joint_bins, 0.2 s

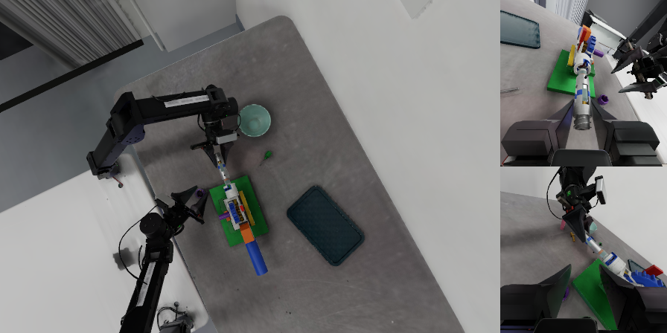R joints 68 102 47 28 39 -8, 269 64 107, 85 37 -38, 52 -74 43, 49. L joints -5 134 106 -86 60 93, 370 125 89, -30 -83 -46, -91 11 39, 27. Camera 413 -17 936, 5 10 -99, 88 -47 0

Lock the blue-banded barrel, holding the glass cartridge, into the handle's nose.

128 128 128 128 128 128 147 125 126 126 134 129 122 0
